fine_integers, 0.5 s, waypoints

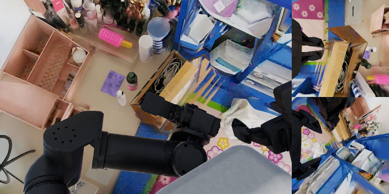R 260 -222 235, 53 10 -84, 16 -99 -2, 92. L 307 -69 72, 21 3 -98, 77 -62 15, 9. Camera 160 71 1138, 22 -6 -97, -26 -97 0
25989,-22210,23495,-29465,-2230,-8662,9240,30688,-6914,7222,27554,13329,3076,899

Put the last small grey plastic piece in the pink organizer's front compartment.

25989,-22210,23495,-29465,-2230,-8662,9240,24990,1160,9140,28148,11958,1557,0
